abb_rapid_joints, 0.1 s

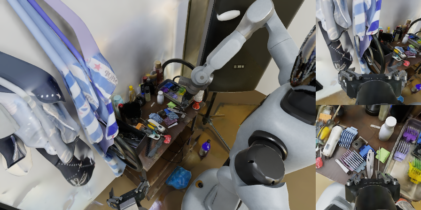R joints -130 -70 69 108 147 -21 29, 451 -66 45, 23 13 -97, 49 -87 0, 32. L joints 143 -53 -112 -121 -53 36 51, 295 467 223, 74 -30 -60, -35 -93 3, 102. Camera 61 533 917, 45 -46 -77, -72 -69 0
T_ROB_R: MoveAbsJ [-130.3,-70.3,68.8,108.3,147.1,-21.1,28.7], vmax, fine, tool0;
T_ROB_R: g_MoveTo 32.5;
T_ROB_L: MoveAbsJ [142.7,-52.8,-112.1,-120.8,-52.7,35.6,51.3], vmax, fine, tool0;
T_ROB_L: g_MoveTo 101.8;

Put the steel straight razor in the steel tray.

T_ROB_R: MoveAbsJ [-131.5,-70.7,68.7,107.2,146.4,-21.0,28.2], vmax, fine, tool0;
T_ROB_R: g_MoveTo 31.1;
